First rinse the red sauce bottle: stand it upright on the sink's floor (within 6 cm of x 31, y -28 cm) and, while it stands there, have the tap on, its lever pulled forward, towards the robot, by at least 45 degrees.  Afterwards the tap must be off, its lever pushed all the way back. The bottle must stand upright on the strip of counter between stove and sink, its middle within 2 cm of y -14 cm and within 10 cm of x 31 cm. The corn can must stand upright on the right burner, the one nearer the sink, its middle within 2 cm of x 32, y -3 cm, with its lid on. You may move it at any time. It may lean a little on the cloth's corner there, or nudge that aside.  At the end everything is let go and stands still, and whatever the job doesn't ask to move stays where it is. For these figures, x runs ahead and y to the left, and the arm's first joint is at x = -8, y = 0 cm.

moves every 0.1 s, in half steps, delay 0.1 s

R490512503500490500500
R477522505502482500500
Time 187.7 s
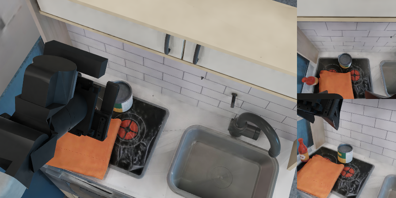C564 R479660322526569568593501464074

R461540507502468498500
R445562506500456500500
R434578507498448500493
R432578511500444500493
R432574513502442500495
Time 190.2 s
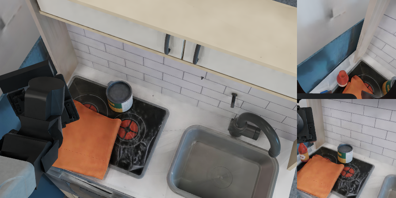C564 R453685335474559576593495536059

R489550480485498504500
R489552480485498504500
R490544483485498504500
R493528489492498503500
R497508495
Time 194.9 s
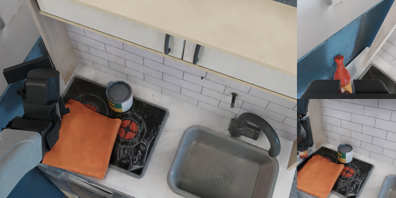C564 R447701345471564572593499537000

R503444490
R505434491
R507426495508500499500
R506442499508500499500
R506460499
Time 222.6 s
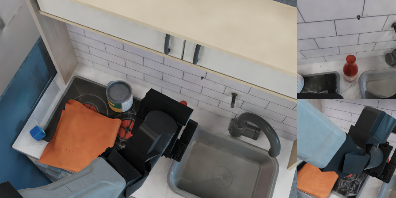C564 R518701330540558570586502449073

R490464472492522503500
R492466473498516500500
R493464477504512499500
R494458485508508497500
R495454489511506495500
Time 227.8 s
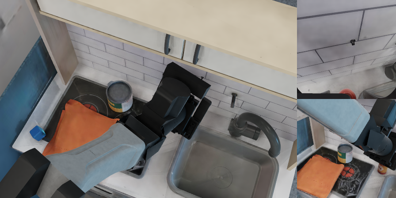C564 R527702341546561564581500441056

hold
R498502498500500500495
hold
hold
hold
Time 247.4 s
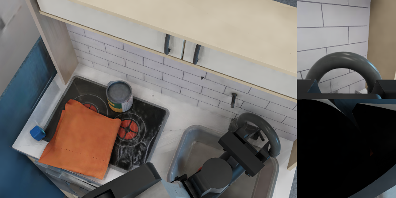C564 R573699325575496566566503425032

hold
R489500490
R476498481497502504500
R466502467497502508500
R465504459495504509500
R478510467497504508500
R491524466495506507493
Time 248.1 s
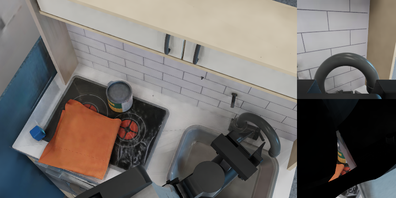C564 R567696322575497566566503425032

R501536462495508509493
R503536462495508509487
R511536463495508507487
R514534470497508508487
R516538474497508508500
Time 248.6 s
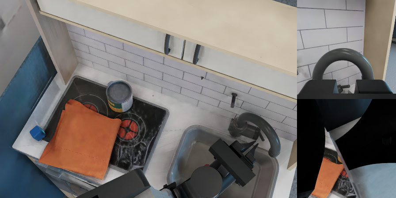C564 R567698319576499565565504424007

R515538476497506508500
R510538483497504508500
R507538491495502507500
R502538498495502507500
R502538498495502507500
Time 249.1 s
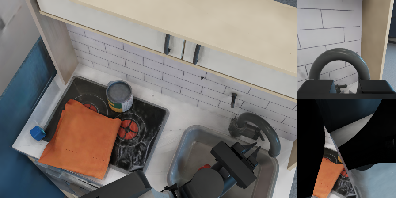C564 R568698318576499564564504424008

R503538496497502508500
R505538493497502508500
R505538493497502508500
R505538495495502507500
R505538495495502507500
R505538497497502508500
R503534496497502508500
R502522498
R502506498
hold
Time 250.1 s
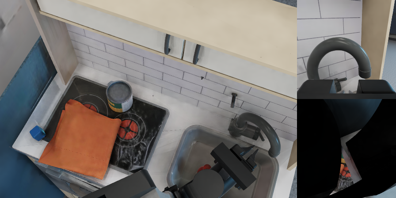C564 R568702318576502564564504424008

R502502498
R502504498
R500504498
R500504498
R500504498
hold
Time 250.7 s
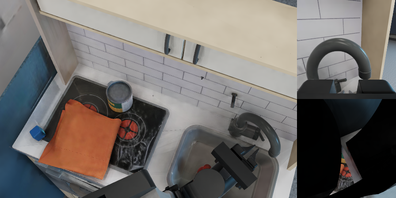C564 R568702318576503564564505424008

hold
hold
hold
R505500509500498498495
R507500519503496496495
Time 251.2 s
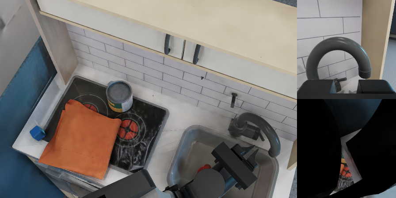C564 R568702319576503564564505424003

R507500519
R505498521503496496500
R505492521503496496500
R507486525503496494500
R506484529503496492500
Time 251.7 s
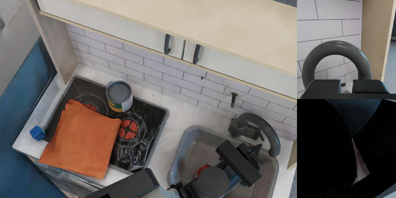C564 R571700320576499564564504424000

R499494524503496496500
R495498520
R494498515
R494498515
R494498515
R494498515
R494498513
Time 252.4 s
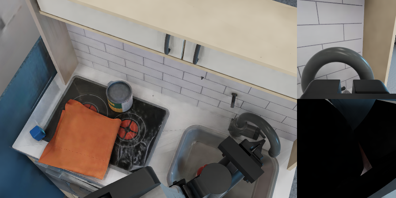C564 R572700322576498565565504424000

R492500511
R497498504
hold
R505498493
R505498493
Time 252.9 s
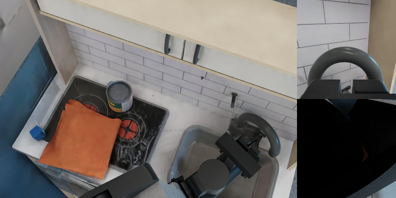C564 R571700325575498566566504425000

R503498494
R503496496
R502496498
R500496498
R500496498
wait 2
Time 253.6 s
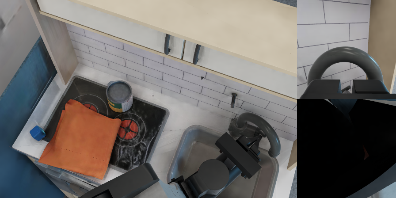C564 R571700325575498566566504425000

R503496506500498498500
R506496515501498496500
R506496515
R505494519503496496500
R507494519
R507492521
R505492521501496496500
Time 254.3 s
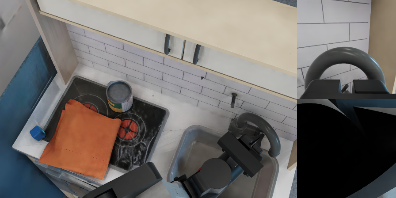C564 R573700326574496567567504426000

R505494521
R505494521
R503494519501498496500
R502494514
R498496512
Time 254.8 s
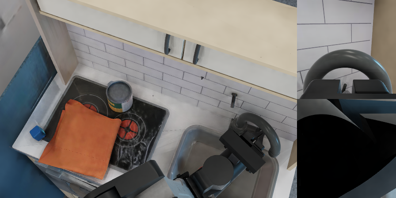C564 R574700328574495567568504426000

R496496512
R496494512
R496496512
R496496512
R496494512
R497494510
R497496508
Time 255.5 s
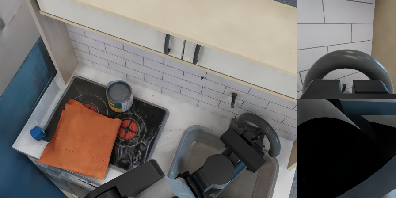C564 R574700329574495567567503426000

R497496506
R497498504
R497498504
R497498504
R497498504
R497498504
R497498504
R497498504
R497498504
R497498504
R497498504
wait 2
R495492495
R489486488
R482480481
R477472475500500502500
R461462460499502504506
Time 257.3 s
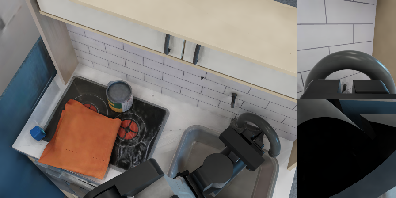C564 R573700329573495568568503427000

R455450447497504504506
R445448434488500512514
R437454431477496521514
R433476428466492530520
R432502424459490535512
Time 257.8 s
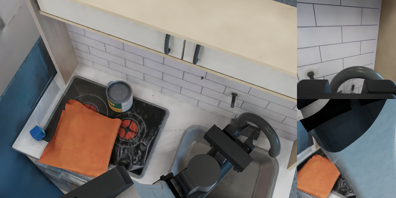C564 R561685325569499572572501431020

R429540415452490542521
R424572409447492547511
R418588408444490551521
R414588409444490551512
R418594408445490549512
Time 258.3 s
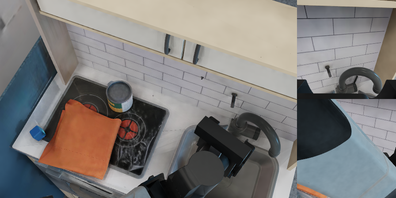C564 R550682317560526575578497438056

R426592409449490545500
R446574422461494537500
R461562430468496528500
R472546438475496521500
R480538443477498517500
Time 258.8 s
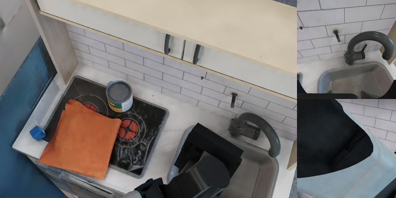C564 R539695309547553571584500445057

R485532445482500516500
R489530450484500514500
R490528454486502512500
R490528456488504511500
R492532456488504512500
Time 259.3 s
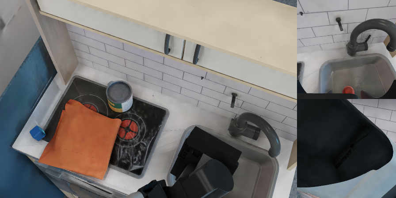C564 R537697306542559569585500448057

R492534456486504512500
R490536454486504514500
R494534457486504512500
R496532459488504512500
R497530461490506511500
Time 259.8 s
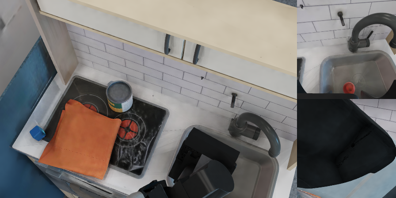C564 R536698305540562568586499450057

R497528461492506511500
R497526463493508509500
R497526463493508509500
R496524469493506509500
R493522479495504507500
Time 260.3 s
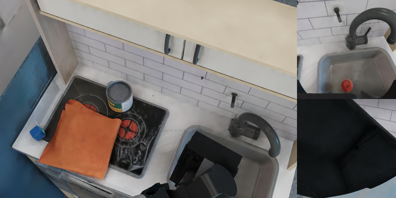C564 R537700302540564566585500448057

R492518487495502505500
R493510493
R495508495
R497508495
R497506495
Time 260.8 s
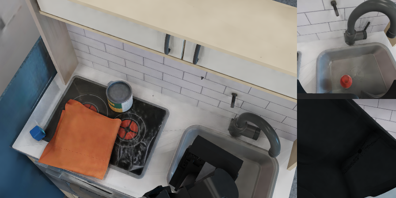C564 R536701301539566565585501448057

R497506495
R498504498
hold
R504498499
R504498499
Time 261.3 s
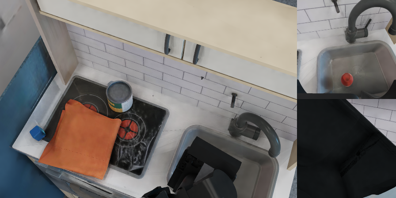C564 R535702300538566564585502447057

R504498501
R504496501
R504498501
R504496501
R502496500
R502496500
R502496502
R502496500
R505510505
R507524509
R510546516502500500505
R509562519500500500505
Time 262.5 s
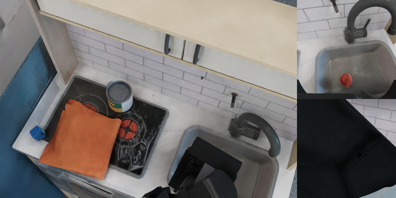C564 R537704300539566564585501447059

R505550519
R509536523
R514522532505500495500
R515520534507498495500
R514520532
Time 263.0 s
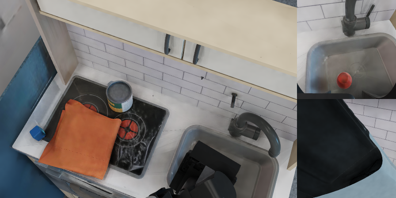C564 R538714302538568563585501447061

R514514530
R514506532
R515500534505500497500
R517498535505502497496
R520498533505502497500
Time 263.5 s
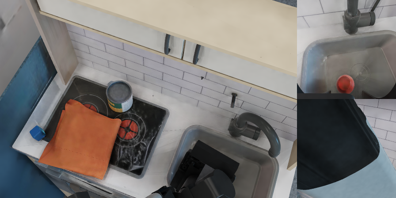C564 R538718304537568563585502448061

R522496533506502497500
R518492529506502497500
R517490527506500497500
R515488524505500497500
R515488524505500497500
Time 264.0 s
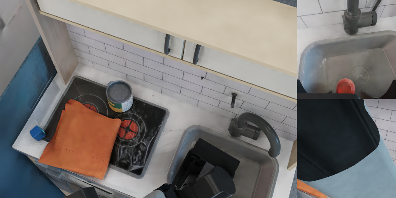C564 R539720305538568563585501447056

R513488524
R513486524505500497500
R511488520
R508490513
R505496505
hold
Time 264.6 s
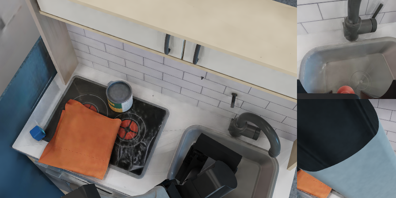C564 R541718308539566564585501447056

hold
hold
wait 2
R500500500500500500493
R500498500500500500493
R500498500500500500495
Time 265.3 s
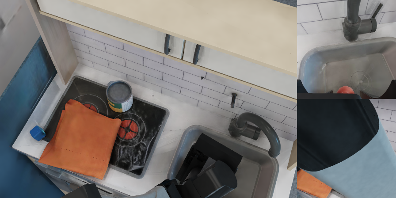C564 R541718308539566564585501447044

hold
hold
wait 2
R500498500500500500493
R500500500500500500493
R500500500500500500487
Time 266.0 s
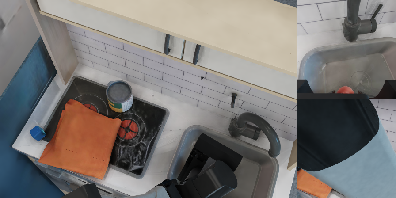C564 R541718308539566564585501447038

R500500500500500500487
R500500500500500500487
R500500500500500500487
R500500500500500500487
R500500500500500500487
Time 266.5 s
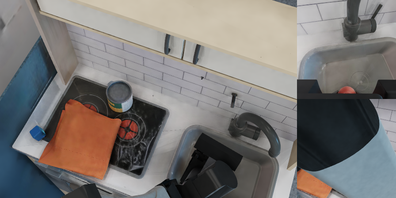C564 R541718308539566564585501447030

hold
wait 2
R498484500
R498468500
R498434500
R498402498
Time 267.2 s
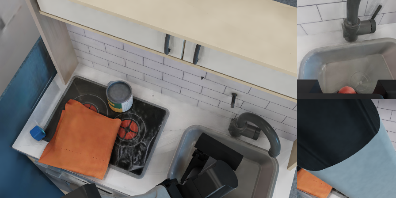C564 R541717308539567564585502447030

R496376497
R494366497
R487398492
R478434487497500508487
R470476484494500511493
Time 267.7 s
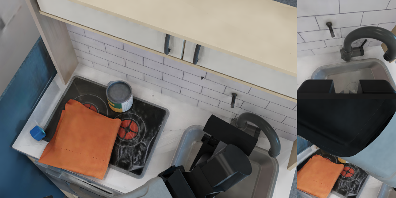C564 R545695310543562565585498447015

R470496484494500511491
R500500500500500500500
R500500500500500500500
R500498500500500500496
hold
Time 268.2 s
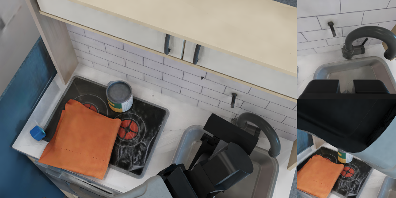C564 R543696309540565564585500447000

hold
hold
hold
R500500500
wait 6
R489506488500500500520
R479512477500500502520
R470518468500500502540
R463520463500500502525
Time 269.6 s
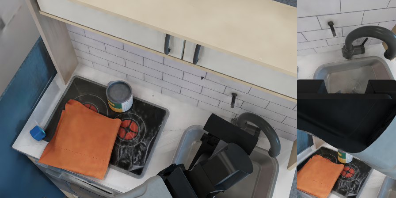C564 R542698308540566564585501447030

R467510463500500500516
R480496469
R487488476505498495500
R487492478505496495516
R485496480503496494516
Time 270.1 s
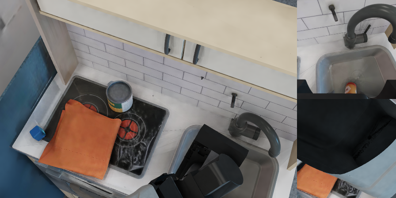C564 R538700304539568562584502445054

R481498479503494496509
R479498479505494497500
R480496481505494497500
R482494483505494495500
R485492490505494495500
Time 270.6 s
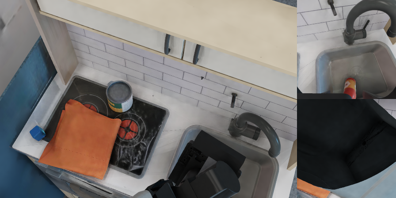C564 R536701301539569562583502445064

R489490492505494495500
R491490495505494495500
R491490495505494495500
R489492494505494495500
R491492495505496497500
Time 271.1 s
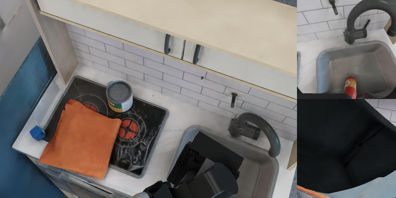C564 R535701301539567563584502446064

R496496497
hold
hold
hold
R498504498
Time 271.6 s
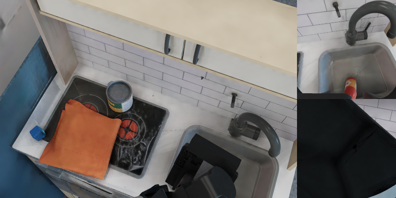C564 R535700301539566564585501447064

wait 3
R497502494483502506500
R493502491468504512500
R494502487453506516500
R496502485445506517500
R489520478440508522500
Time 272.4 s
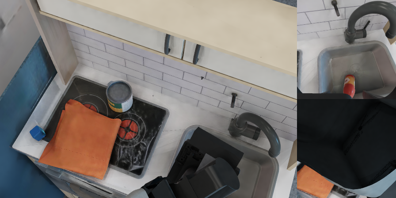C564 R536695301538573557585497447064

R479538465433510529500
R473544460429512531495
R475536460429510529495
R479538465444508523500
R484540470459506517500
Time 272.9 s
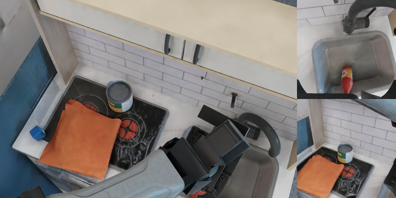C564 R536698300530591530584490447058

R486542472472506512500
R494538483481504507500
R499532492485504504500
R501534494487504504500
R503540496487504504500
